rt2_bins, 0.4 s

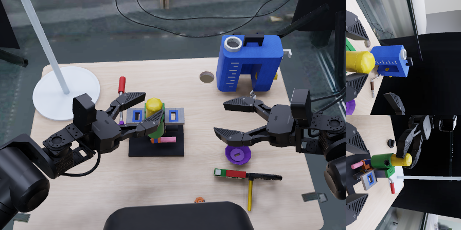R 458 -141 186, 39 85 -34, 91 -42 0, 73. L 494 27 203, 62 -74 -25, -77 -64 -1, 62. Camera 19 0 906, 54 -3 -84, -5 -100 0

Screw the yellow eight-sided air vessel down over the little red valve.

0 128 128 128 128 128 128 79 128 127 127 129 129 207 108
